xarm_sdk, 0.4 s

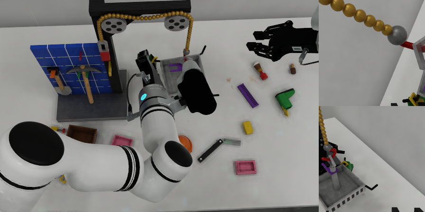R 505 -172 169, 45 62 -64, 81 -58 0, 24. L 499 54 117, 86 6 -51, -45 -40 -80, 30. Camera 102 53 794, 39 -2 -92, -6 -100 0
right.set_servo_cartesian([504.8, -172.2, 168.9, 180.0, -50.3, 54.3])
right.set_gripper_position(335)
left.set_servo_cartesian([499.3, 54.2, 117.1, -122.5, -18.3, -74.6])
left.set_gripper_position(407)

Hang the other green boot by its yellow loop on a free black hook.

right.set_servo_cartesian([504.7, -172.3, 168.8, 179.9, -50.2, 54.3])
right.set_gripper_position(340)
left.set_servo_cartesian([479.5, 55.3, 130.4, -122.4, -18.3, -74.4])
left.set_gripper_position(403)
